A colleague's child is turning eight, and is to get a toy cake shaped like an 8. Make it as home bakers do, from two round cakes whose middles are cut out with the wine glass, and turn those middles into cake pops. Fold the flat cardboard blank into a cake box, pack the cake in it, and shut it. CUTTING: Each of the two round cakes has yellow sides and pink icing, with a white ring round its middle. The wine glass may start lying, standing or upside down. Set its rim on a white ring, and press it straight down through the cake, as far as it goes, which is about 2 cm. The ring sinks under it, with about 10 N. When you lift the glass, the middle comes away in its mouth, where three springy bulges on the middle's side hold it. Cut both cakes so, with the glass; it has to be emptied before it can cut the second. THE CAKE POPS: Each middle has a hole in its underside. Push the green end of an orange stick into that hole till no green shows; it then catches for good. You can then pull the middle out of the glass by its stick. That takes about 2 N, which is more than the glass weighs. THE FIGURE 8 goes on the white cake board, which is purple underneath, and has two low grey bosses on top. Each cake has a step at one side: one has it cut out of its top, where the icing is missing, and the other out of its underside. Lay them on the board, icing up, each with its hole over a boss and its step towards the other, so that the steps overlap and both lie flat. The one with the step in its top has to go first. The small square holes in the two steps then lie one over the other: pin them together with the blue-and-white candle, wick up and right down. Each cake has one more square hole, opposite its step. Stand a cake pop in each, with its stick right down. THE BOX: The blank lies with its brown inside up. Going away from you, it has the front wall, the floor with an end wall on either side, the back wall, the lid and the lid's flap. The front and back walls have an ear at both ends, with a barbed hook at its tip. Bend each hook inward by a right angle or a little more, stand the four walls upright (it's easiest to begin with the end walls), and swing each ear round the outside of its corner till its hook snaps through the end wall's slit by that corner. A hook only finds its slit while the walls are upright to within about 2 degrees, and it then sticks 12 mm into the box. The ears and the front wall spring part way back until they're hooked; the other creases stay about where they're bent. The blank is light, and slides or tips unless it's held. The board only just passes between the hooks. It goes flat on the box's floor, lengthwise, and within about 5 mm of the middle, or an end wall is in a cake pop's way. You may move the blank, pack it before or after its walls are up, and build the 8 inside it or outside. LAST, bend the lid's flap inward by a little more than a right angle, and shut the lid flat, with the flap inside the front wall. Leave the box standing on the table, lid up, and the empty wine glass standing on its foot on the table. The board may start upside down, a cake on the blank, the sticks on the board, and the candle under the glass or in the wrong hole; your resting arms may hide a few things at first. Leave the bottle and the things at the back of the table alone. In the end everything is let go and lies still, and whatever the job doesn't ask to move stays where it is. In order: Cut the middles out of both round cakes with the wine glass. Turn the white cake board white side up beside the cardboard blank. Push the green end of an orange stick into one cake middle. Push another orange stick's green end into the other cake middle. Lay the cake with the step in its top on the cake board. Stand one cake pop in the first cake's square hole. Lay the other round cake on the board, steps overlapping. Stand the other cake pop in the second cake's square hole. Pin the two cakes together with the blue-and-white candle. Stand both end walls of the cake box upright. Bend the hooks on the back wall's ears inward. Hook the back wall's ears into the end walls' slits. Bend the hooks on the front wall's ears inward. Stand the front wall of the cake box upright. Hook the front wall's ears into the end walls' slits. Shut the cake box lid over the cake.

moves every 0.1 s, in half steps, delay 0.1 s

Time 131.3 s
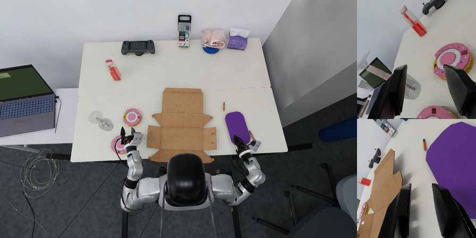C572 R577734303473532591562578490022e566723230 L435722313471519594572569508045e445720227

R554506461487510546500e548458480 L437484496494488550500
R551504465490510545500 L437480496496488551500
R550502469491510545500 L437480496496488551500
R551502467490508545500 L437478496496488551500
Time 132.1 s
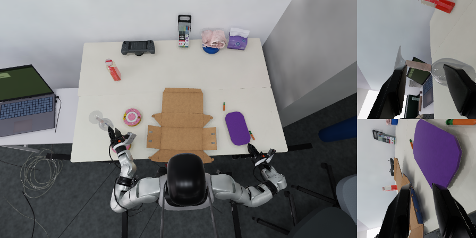C572 R593738292463532587517595472022e582709232 L418719312455506589526596507045e437712228

R509538498501506506500 L454480495498492534500
R510530500 L459480501498492534500
R512524501 L459478507500492535500
R511520505 L457480506500490537500
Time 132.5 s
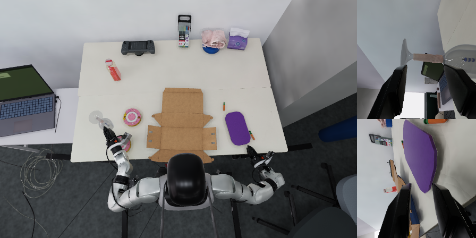C572 R594745292463532587511595470022e583707236 L411718312451499587506600504045e435710229

R513512499 L469484503479490563500
R513502497 L482484500458490591500
R513496499 L486482499443488612500
R512492501 L488482497442486616500
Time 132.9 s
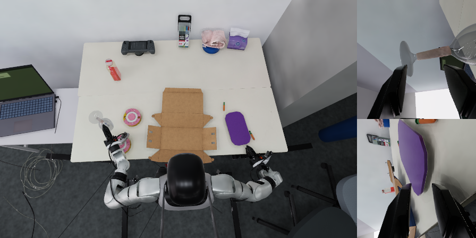C572 R594748292463532587511595470022e583708238 L408718313451496587469594487045e432706233

R512492501 L491482496444488616500
R512492501 L491484496444490616500
R510492500 L493486496442490616500
R506494501 L495484497442490616500
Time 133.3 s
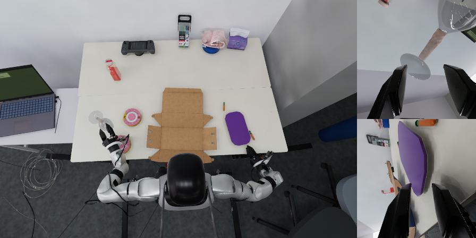C572 R595747292464533587511595469022e583708238 L407718313449495586419537454045e428697240

R504494501 L493486504463494580500
R501496502 L489490512484498541500
L482488516499498514500e500496518
L482486516502498509500e500496518
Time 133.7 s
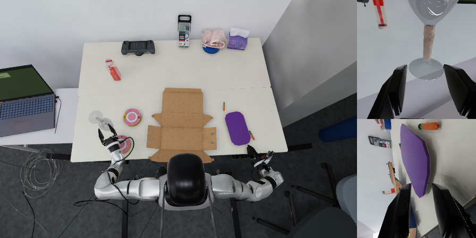C572 R595747292464532588511595470022e584707238 L408718314450495587413502450045e427693243

L478486513503496507500
L475488511503496505500
L479484510505496505500
L482482506505496505500
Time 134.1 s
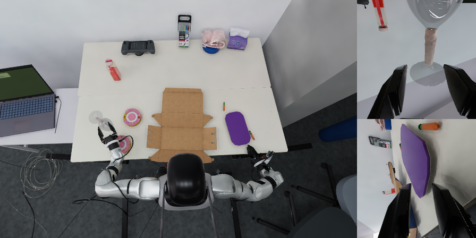C572 R595747292464532588511595470022e584707238 L407719316451495587413500451045e427694245

L486480505505496505500
L486478505505498505500
L486478505507498504500
L487476503507498504500
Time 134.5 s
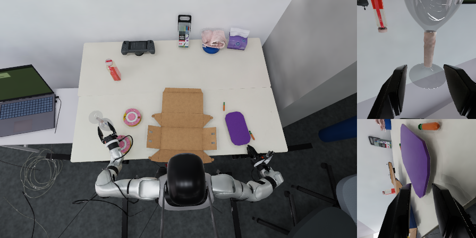C572 R595747292464532588511595470022e584707238 L406719316451495587413500450045e427694245

L489478504507496504500
L495484503
L498492501
hold
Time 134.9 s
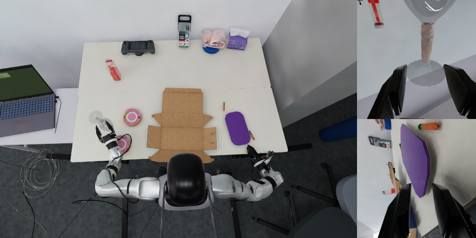C572 R595747292464532588511595470022e584707239 L405717317449492586414500449045e427694245

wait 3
R501508504 L488508518498500500491
R502514509500502498500 L475514537498500500491
R501522506 L467518546496500499495
R497520503 L462520540
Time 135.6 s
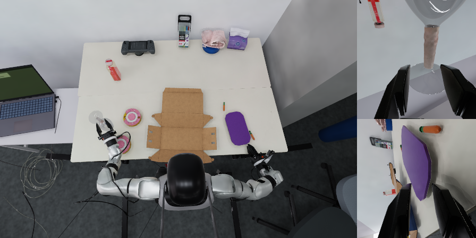C572 R596747294465531589511595472022e584708240 L403718322450491586413500450037e428697248

R495518505 L468516530
R492514506 L475514521
R492510508 L483506510
R491506512 L491504504
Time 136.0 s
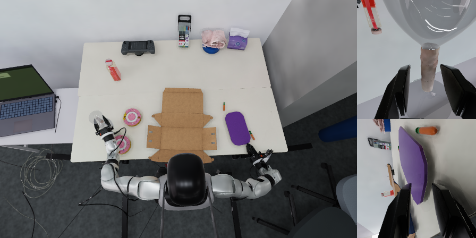C572 R595749295466532588512595470022e583709241 L399720326450492586413499450037e430701251

R492500517 L498502501499498498464
R492500519 L500502502499498498464
R492502517 L500502502499500498478
R492500515 L500500502500500500487
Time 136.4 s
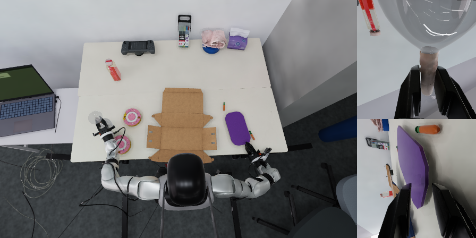C572 R594750297466533588512595470022e583709241 L398720326450493586414498449014e430701251

R493502511 L500500502500500500487
R494500507 L500500502500500500487e498492508
R495500505 L500494500e497486505
R497500503 L499486498
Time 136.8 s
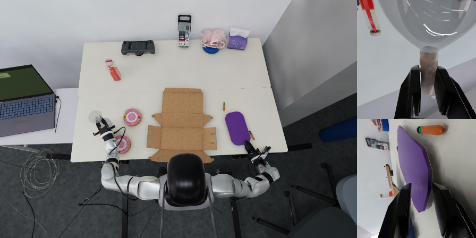C572 R593750299466533588512594470022e582710242 L398720327450493586414499450014e430700252

R498500501501500502478 L500476498
R498502500500500502478 L502470500
R498502500500500500490 L502464500
R498506500498500500492 L502458500
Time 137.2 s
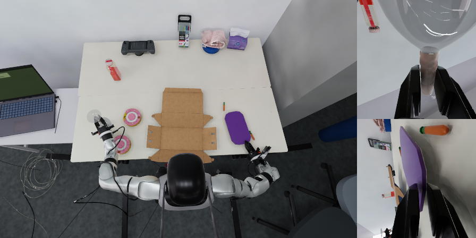C572 R593749299466531589511595471008e582710242 L398716327450493586414498450014e429696252

R498504500498500500492 L502452500
R499506498498500500492 L502448500
R499504498 L502444500
R499504498 L502442500
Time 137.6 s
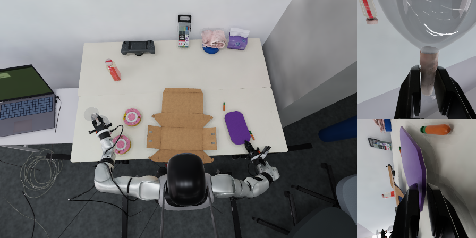C572 R593749299465531589511595471008e582710242 L398708327450493586414498450014e427689250

L515442489502516499490
L530444478502532499490
L546452463503544497490
L557462458505548495490
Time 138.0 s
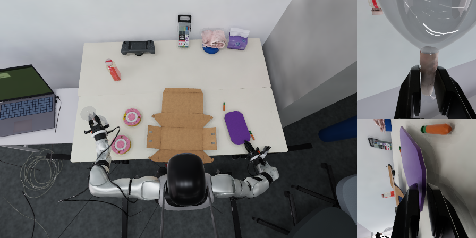C572 R593749300465531589512595472008e582710242 L401699323460495591409496460014e427679247

L559480448505546495490
L556492443505546497490
L555502441502544499490
L551512438502544500490
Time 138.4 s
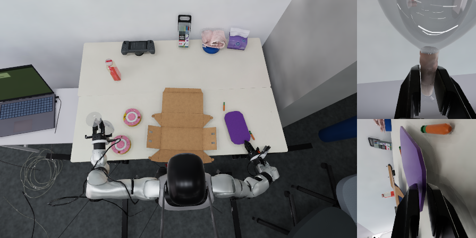C572 R593749300465531589512595472008e582710242 L412696315489494599401499489014e429670245

L547526439500542500490
L540532444498540501490
L526528459498526501490
L517528469497522503490
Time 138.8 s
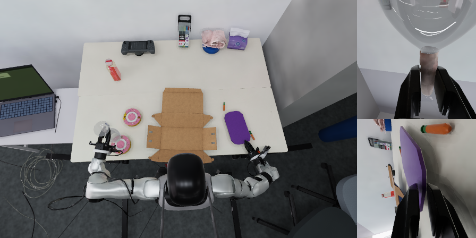C572 R593749300465531589512595472008e582710242 L421699305517493598401500517014e429672244

L514530475500520502490
L511532478498520501490
L508528481498516501490
L506522485497512503490
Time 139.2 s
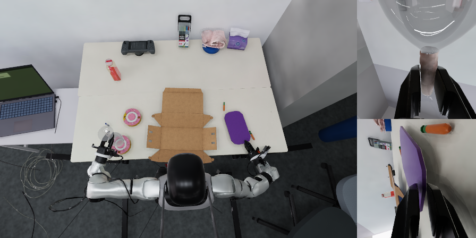C572 R593749300465531589512595472008e582710242 L424703302528493596404500528014e428675244

L500520490498506501490
L496522493
L495524495
L497524497
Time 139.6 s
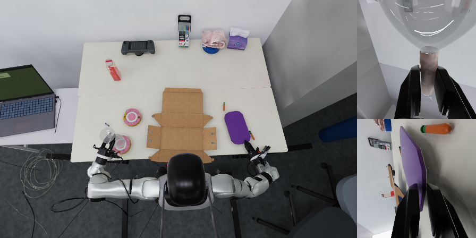C572 R593749300465531589512595472008e582710242 L425706301532492594405500532014e427678244

L499524496
L499518496
L499512496
L499508496
